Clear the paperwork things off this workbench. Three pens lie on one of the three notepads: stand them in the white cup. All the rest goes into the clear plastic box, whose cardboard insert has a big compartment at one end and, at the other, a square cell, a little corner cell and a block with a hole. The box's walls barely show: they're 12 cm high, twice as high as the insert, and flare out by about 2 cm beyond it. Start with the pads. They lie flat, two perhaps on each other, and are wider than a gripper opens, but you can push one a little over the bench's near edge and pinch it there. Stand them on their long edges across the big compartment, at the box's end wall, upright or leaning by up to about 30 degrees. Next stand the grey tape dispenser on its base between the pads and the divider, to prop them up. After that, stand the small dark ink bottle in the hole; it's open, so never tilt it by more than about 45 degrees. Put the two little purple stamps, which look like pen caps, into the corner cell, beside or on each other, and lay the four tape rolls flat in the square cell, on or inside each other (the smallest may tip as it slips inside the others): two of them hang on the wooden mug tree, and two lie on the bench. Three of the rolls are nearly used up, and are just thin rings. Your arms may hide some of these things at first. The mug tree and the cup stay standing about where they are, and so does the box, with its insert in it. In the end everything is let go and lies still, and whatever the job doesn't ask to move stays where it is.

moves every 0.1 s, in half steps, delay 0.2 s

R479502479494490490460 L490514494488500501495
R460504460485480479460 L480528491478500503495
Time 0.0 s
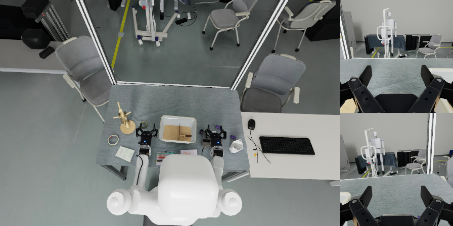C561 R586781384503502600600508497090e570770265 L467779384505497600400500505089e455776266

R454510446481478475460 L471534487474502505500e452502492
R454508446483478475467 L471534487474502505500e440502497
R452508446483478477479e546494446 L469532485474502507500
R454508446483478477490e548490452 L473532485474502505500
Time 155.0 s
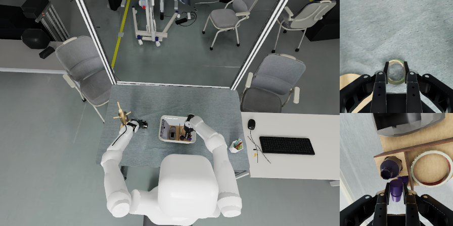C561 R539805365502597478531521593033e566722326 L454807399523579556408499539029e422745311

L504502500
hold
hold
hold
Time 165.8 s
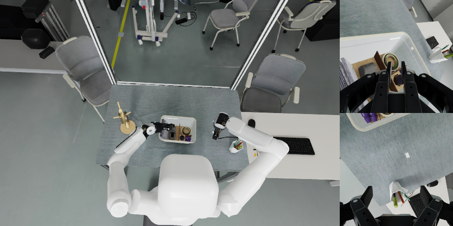C561 R582754358519598512543481588088e617684307 L507778379579550537438561549021e427752307

L426486495485484485500
L426488493485484487500
L426488491485484487500
L425490489485482487500
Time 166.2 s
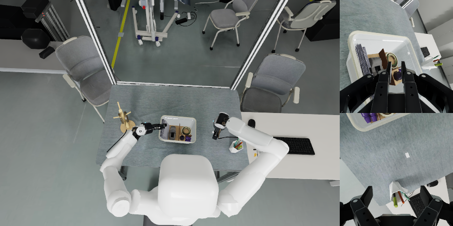C561 R582754358519598512543481588088e617684307 L492774377580543541443575534021e417753299

L425492489487482487500
L425494489487482487500
L425494489487482487500e470508455
L425494487487482487500e472508453
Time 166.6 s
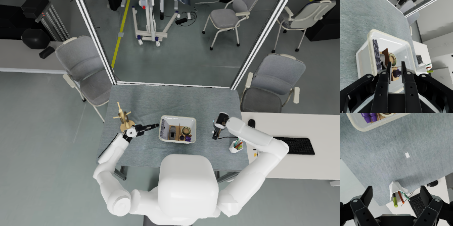C561 R582754358519598512543481588088e617684307 L478771375579539546448583519021e409754291

L427496485485480487500
L425500487485480489500
L425500489487480489500
L425500489487480487500
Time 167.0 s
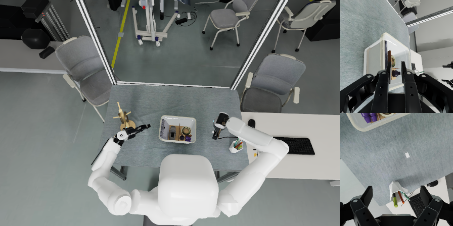C561 R582754358519598512543481588088e617684307 L466770373577536552454589506021e404754284

L425500487487478487500
L425504489487478489500
L426506491485478489500
L426508493485476487500
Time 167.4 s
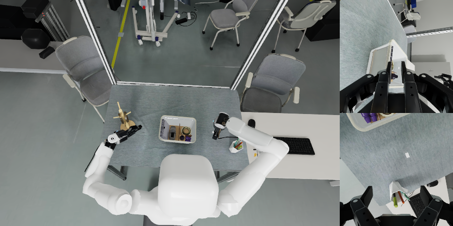C561 R582754358519598512543481588088e617684307 L451770371573534560464593492021e400753276

L424510495485474487500
L424516497485472487500
L426516501485472487500e503510476
L428520505483472485500e509514482
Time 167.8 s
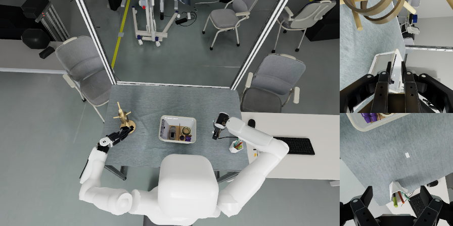C561 R582754358519598512543481588088e617684307 L437771370565533569476594477021e398753269

L432522509485470483500
L435526515485466485500
L439528519483466485500
L464516512492482490500
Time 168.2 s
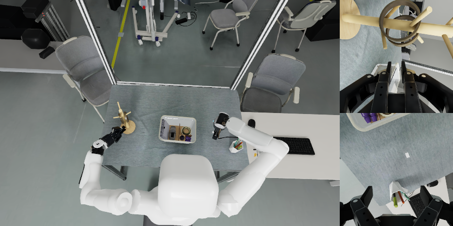C561 R582754358519598512543481588088e617684307 L422776372550536579495592461021e399756266

L473514515494484492500
L469518521492478490500
L471518521492478490500
L483506515498488494500
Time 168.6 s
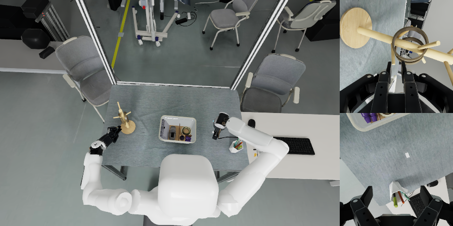C561 R582754358519598512543481588088e617684307 L416780375542538582506589456021e401757267

L487504513498490496500
L485508515498490496500
L487508515498490496500
L489506513498490496500
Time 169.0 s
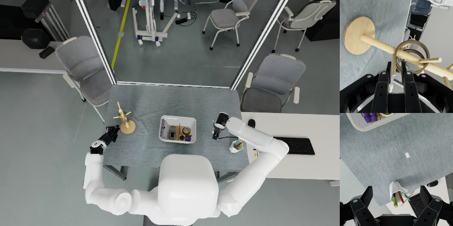C561 R582754358519598512543481588088e617684307 L412783378536539584513588454021e403759269

L491506512498492496500
L489506513498492496500
L488504511498490496500
L490504508498492496500
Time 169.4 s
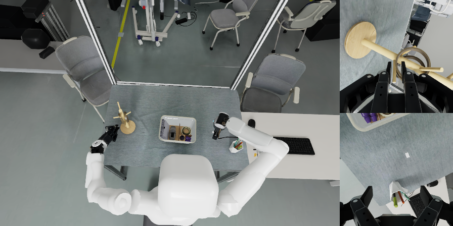C561 R582754358519598512543481588088e617684307 L410784379532540586518586453021e405760270

L496502506
L498498504
L498498504
L498498502
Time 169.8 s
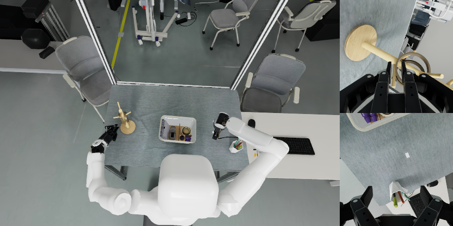C561 R582754358519598512543481588088e617684307 L410785380531541586520586452021e406760272

L498496502
L498496502
hold
L515504515
L531510529
L539510530
L533506527
L523504521
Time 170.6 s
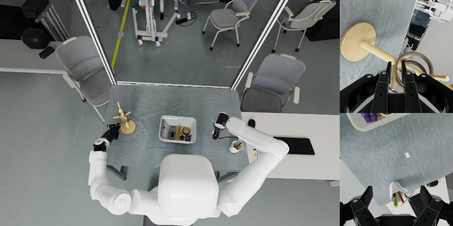C561 R582754358519598512543481588088e617684307 L414786384530541586520586452021e408761275

L521504517
L510502510500500500479
L504502504500500500479
L500502502500500502490
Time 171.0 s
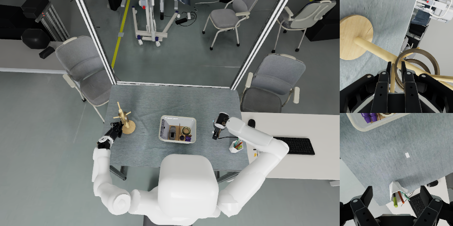C561 R582754358519598512543481588088e617684307 L418787388531540586520586453011e410761278

hold
hold
hold
L490484494
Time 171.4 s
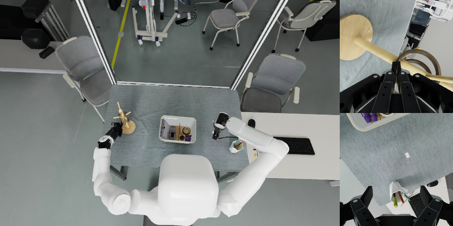C561 R582754358519598512543481588088e617684307 L418787388531541586520586453005e410761277

L481468489
L459460480
L447466472
L455476476
L471486483
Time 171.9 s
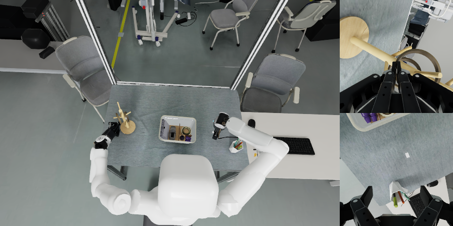C561 R582754358519598512543481588088e617684307 L412780385531540586520586453005e407760276

L481490489
L484492491
L486492491
L488494491
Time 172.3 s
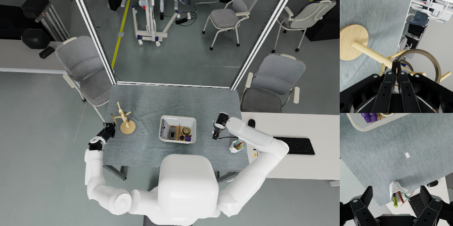C561 R582754358519598512543481588088e617684307 L407778382530540586520586453005e403758273

L486494491
L488494493
L492496494
L498498496
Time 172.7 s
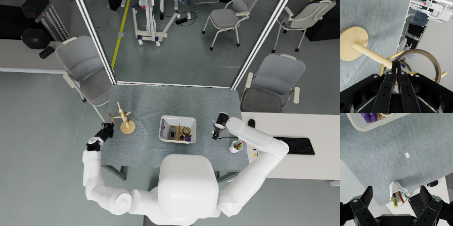C561 R582754358519598512543481588088e617684307 L405776381530540586520586453005e402757272

hold
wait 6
L495492472
L490486446500504502496
L493488432500506508496
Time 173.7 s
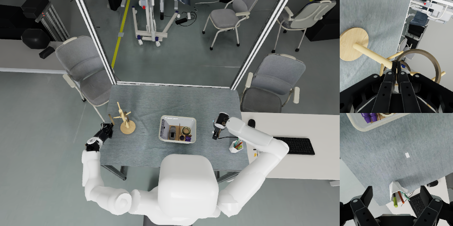C561 R582754358519598512543481588088e617684307 L405775379531540586520586453005e401757269

L501490430502506510496
L525494441505510514496
L544498454505514518496
L561500469507516520496
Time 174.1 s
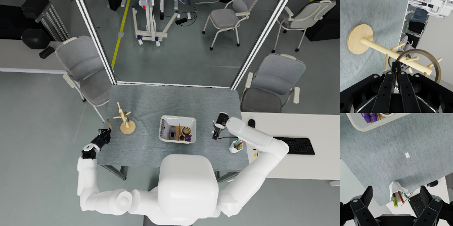C561 R582754358519598512543481588088e617684307 L406772366533540586511588454005e399756259

L567502479507518522496
L571502485507518522496
L570502489507518522496e510510496
L572502493509520522496e510510504
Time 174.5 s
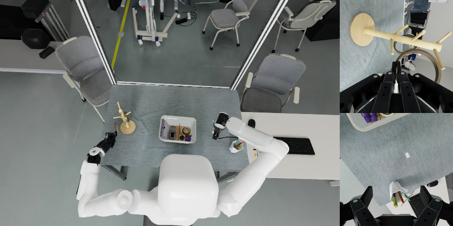C561 R582754358519598512543481588088e617684307 L419772362537541583492591459005e399756253

L576500497509520520496
L574498503509520520496
L572498507509520522496
L571496513511520524496
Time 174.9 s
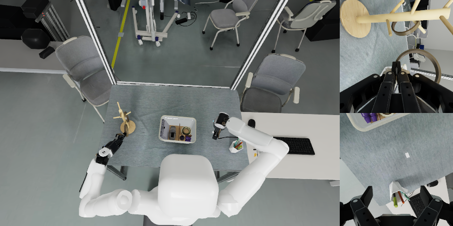C561 R582754358519598512543481588088e617684307 L433773360541543580472590466005e399757255

L571496517511520524496
L571498521511520524496
L569496523511522524496
L569496525511522524496
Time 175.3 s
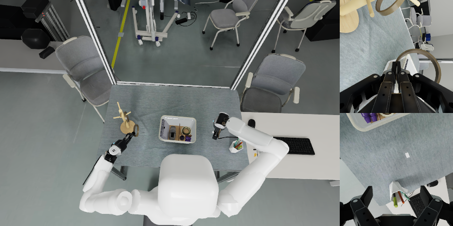C561 R582754358519598512543481588088e617684307 L447773363545545577453585477005e400757262

L567498525511520524496
L569498525509520522496
L571498525509520522496
L571496525511520524496
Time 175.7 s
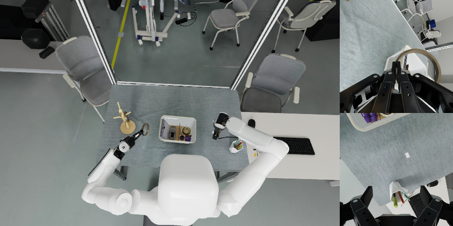C561 R582754358519598512543481588088e617684307 L463774367548549573434575493005e402756275

L573496525511522524496
L573496525511522522496
L571496525511520522496e539498560
L571498525509520524496e543496558
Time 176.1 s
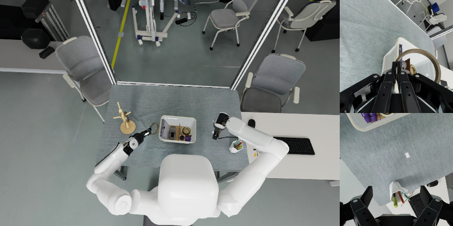C561 R582754358519598512543481588088e617684307 L475775371550552569424564506005e407755285

L575498523509522524496
L573500525511522524496
L573502525511522524496
L573504523511522524496
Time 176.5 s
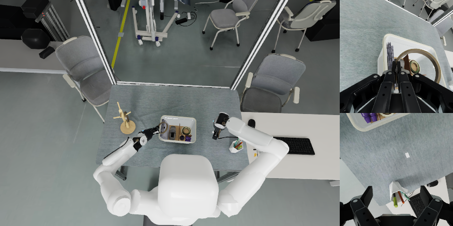C561 R582754358519598512543481588088e617684307 L490777375550558565415547523005e416753298

L573506523511522524496
L571510523511522524496
L573510523511522524496
L571512521511522524496
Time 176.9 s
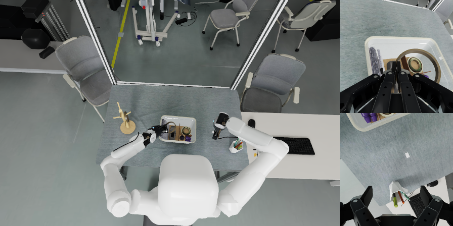C561 R582754358519598512543481588088e617684307 L503780380549562562413529539005e425749308

L571514521511522524496
L571516521511522524496
L573514521511522524496
L571516521509522524496
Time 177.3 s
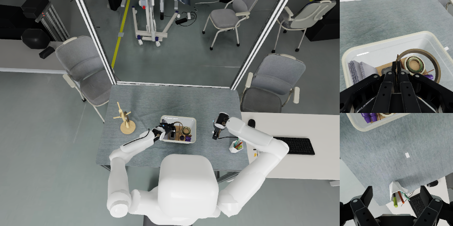C561 R582754358519598512543481588088e617684307 L514784383547566559416513552005e436746315

L569516521509520524496
L543506512507512514496e550490510
L532514509504508508496e542500500
L527530513502506506496
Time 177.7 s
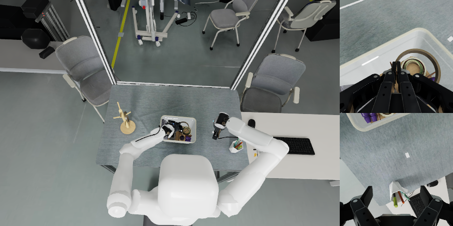C561 R582754358519598512543481588088e617684307 L526787386544569557422498563005e449742319

L530532509502506504496
L520516507
L514512505
L512514507
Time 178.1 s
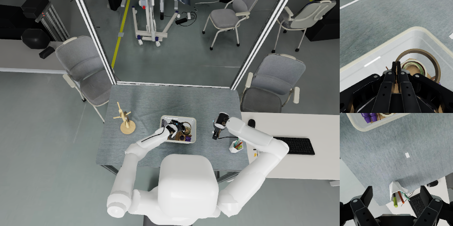C561 R582754358519598512543481588088e617684307 L529793389544570557424496564005e456742319

L512516505
L510514504
L510512502
L508512502
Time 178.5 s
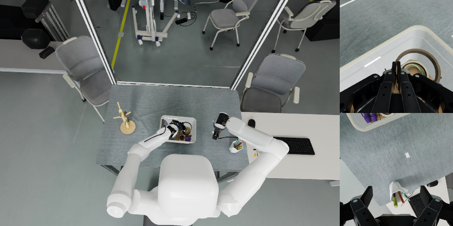C561 R582754358519598512543481588088e617684307 L531796390544570557424495564005e460742319

L510514502
L508512502
L508506500
L504502500
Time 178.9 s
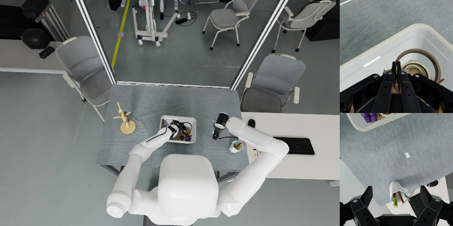C561 R582754358519598512543481588088e617684307 L531798391544570557424495564005e462742318

L504500498
L504498498
L504498498
L502500500
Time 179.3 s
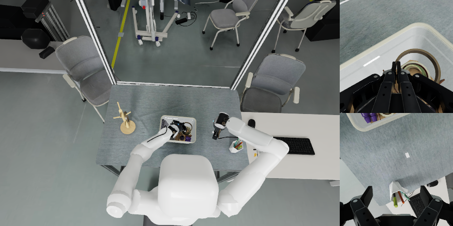C561 R582754358519598512543481588088e617684307 L532798391544569557424495565005e463742318

hold
hold
hold
hold
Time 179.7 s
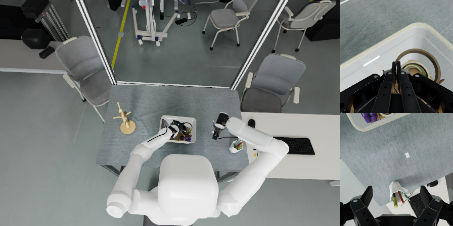C561 R582754358519598512543481588088e617684307 L532799391544569557424495565004e464742318

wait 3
L500514500
L502524500
L502526496
L502522494
L500520496
L500520496
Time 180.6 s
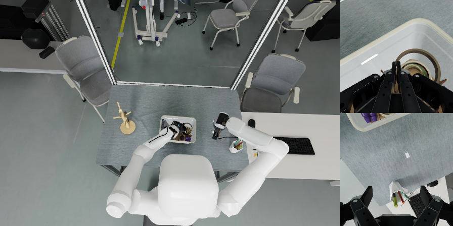C561 R582754358519598512543481588088e617684307 L532802391544569557424495565004e466743317

L500514496
L500514496
L500516498
L500514498
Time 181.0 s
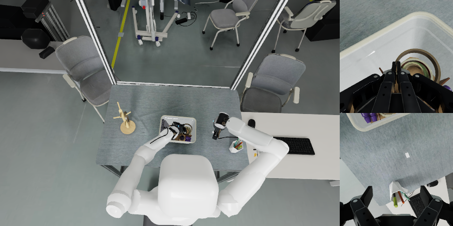C561 R582754358519598512543481588088e617684307 L532805391544569557424495565004e468743316

L500508498500500502514
L500504498500500502509
L500502498498500500506
hold
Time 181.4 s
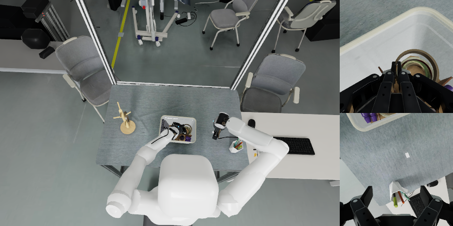C561 R582754358519598512543481588088e617684307 L533806391544569557424494565013e469743316

hold
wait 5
L496474496
L492446490
L484436495
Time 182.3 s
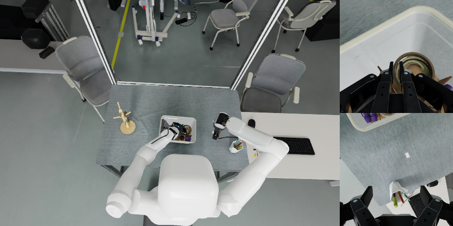C561 R582754358519598512543481588088e617684307 L532803389544570556424495565013e465743317

L478438499
L464444506499498512511
L452452510495498524511
L447454516495498526508
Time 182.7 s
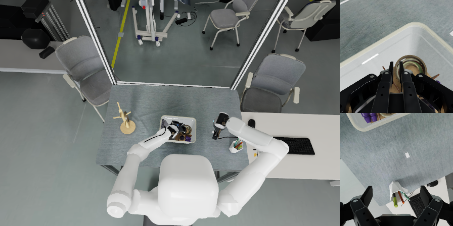C561 R582754358519598512543481588088e617684307 L527793388539574555424492565019e456740320

L441460519493498528500
L435466517493498528500
L437466515495498528500
L433470513495498528500
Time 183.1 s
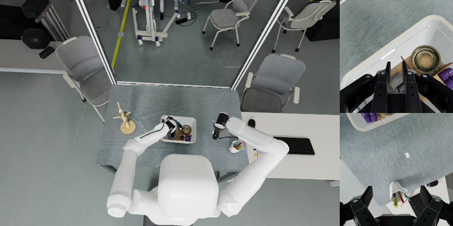C561 R582754358519598512543481588088e617684307 L516786391524583551426482564024e453734324

L433472513495498526500
L431476513495498526500
L430480511493498528500
L428484511493496528500
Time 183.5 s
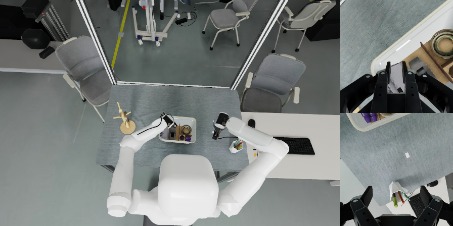C561 R582754358519598512543481588088e617684307 L501781392504589546430470565024e449726327

L426486511495496528500
L426488509495496528500
L426490509495496528500
L426494509495496528500
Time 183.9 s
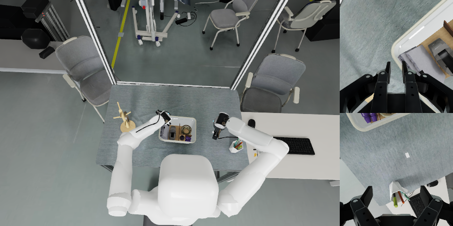C561 R582754358519598512543481588088e617684307 L488780394487590542435460565024e447722328

L426496507495496530500
L426498505493496530500
L426500505493496530500
L426504503495496532500
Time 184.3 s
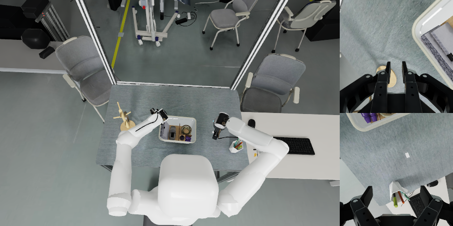C561 R582754358519598512543481588088e617684307 L471779395464586536444450565024e447720329

L430506501493496532500
L434508497493496532500
L434508497494496534500
L462508496495498520500
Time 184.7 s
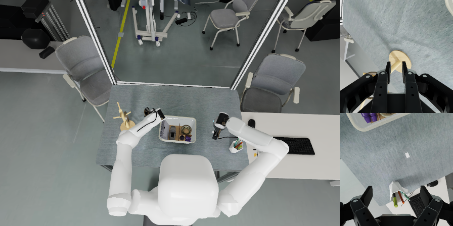C561 R582754358519598512543481588088e617684307 L458780395447578532453441566024e448720329

L468510493497498518500
L462510492497498522500
L462512490495498522500
L480508493497498514500e514498499
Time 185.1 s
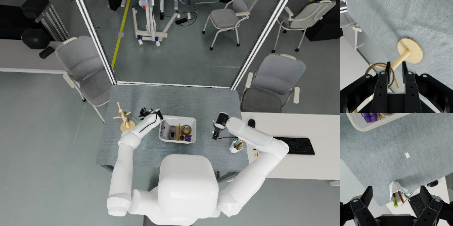C561 R582754358519598512543481588088e617684307 L449781394434569528461436567024e450722329

L484506495499500512500e512496501
L482496501501502514500
L482500497499500512500
L486504495498498510500
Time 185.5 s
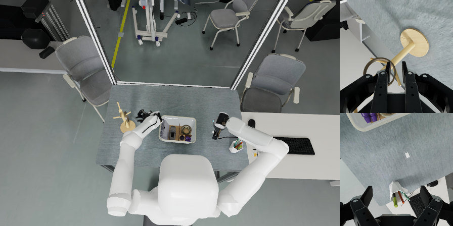C561 R582754358519598512543481588088e617684307 L445783393427563526467434567024e452723328

L488508495498500510500
L488506495498500510500
L488506495498500510500
L490504496498500508500
